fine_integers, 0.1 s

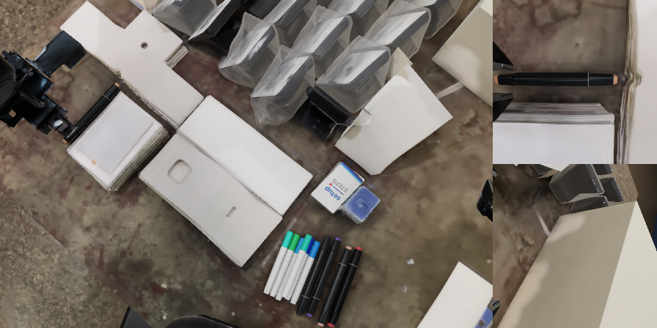R 457 -334 200, 78 20 -59, 25 -97 0, 107. L 310 443 60, -2 -16 -99, -35 -92 16, 24. Camera 189 33 1093, 16 6 -99, 34 -94 0
45701,-33387,19981,-26802,-3450,-13630,10660,30989,44258,6010,29304,-5282,92,2392

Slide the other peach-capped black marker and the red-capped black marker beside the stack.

45701,-33387,19981,-26802,-3450,-13630,10660,31108,44248,8482,29582,-5375,567,2332
